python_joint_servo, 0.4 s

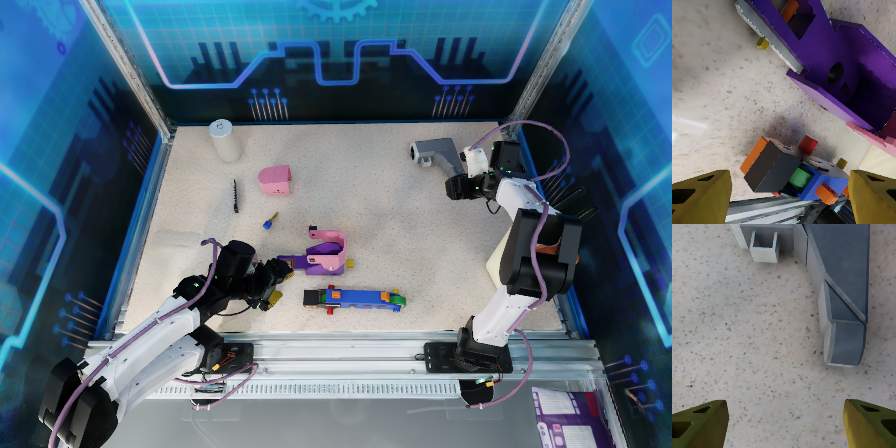R joints -11 101 67 -21 -19 -20, 440 -338 99, 58 22 -78, 27 -96 -6, 56. L joints -33 45 21 -26 19 -84, 161 131 86, 32 -60 -73, 56 -50 66, 60. Camera -164 -8 951, 49 1 -87, 0 -100 -2
right.servo_j([-0.199, 1.759, 1.161, -0.374, -0.331, -0.346])
right.gripper.move(0.056)
left.servo_j([-0.584, 0.790, 0.368, -0.457, 0.338, -1.462])
left.gripper.move(0.060)

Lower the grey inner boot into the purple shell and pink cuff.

right.servo_j([-0.210, 1.815, 1.251, -0.399, -0.227, -0.314])
